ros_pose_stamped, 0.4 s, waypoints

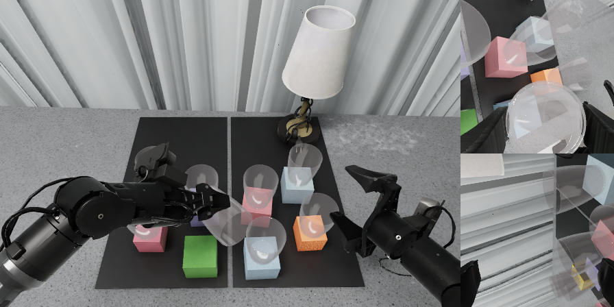R 258 -201 243, 86 41 -30, -35 7 -93, 99. L 238 43 240, 41 -67 -62, -18 -72 67, 63. Camera -22 4 699, 63 1 -77, 1 -100 0
right_pose: {position: {x: 0.2583, y: -0.2013, z: 0.2429}, orientation: {x: -0.631, y: 0.501, z: -0.262, w: 0.531}}
right_gripper: {position: 0.0986}
left_pose: {position: {x: 0.2380, y: 0.0431, z: 0.2396}, orientation: {x: 0.900, y: -0.005, z: 0.228, w: 0.372}}
left_gripper: {position: 0.0628}

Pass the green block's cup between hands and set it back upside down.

right_pose: {position: {x: 0.2640, y: -0.2041, z: 0.2332}, orientation: {x: -0.634, y: 0.508, z: -0.265, w: 0.519}}
right_gripper: {position: 0.0998}
left_pose: {position: {x: 0.2224, y: 0.0655, z: 0.2101}, orientation: {x: 0.888, y: -0.281, z: 0.306, w: 0.195}}
left_gripper: {position: 0.0578}
